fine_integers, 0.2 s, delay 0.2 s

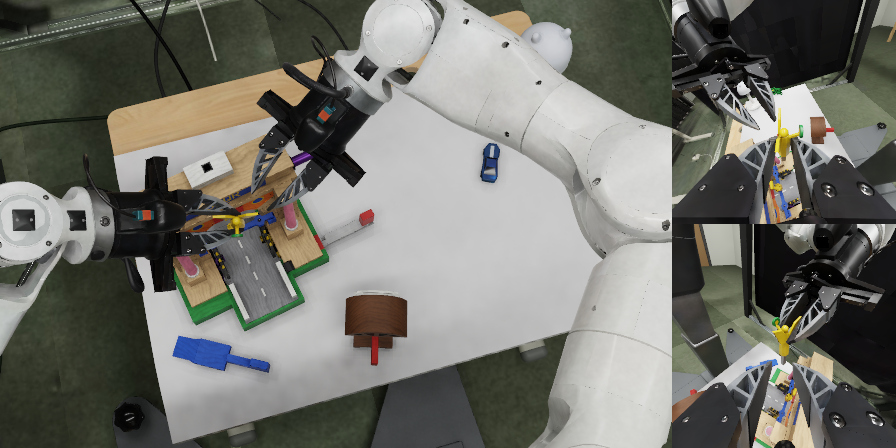R 421 -46 382, -37 73 -57, 78 57 23, 25. L 393 9 385, -1 -80 -59, -95 18 -24, 15. Camera 83 -37 1230, 31 -8 -95, -26 -96 0
42127,-4591,38181,-9101,-20997,-7692,2463,39345,937,38539,14233,-19422,9733,1477

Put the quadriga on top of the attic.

41933,-9291,36215,-9233,-22608,-7214,2501,39345,938,38539,14215,-19419,9745,0
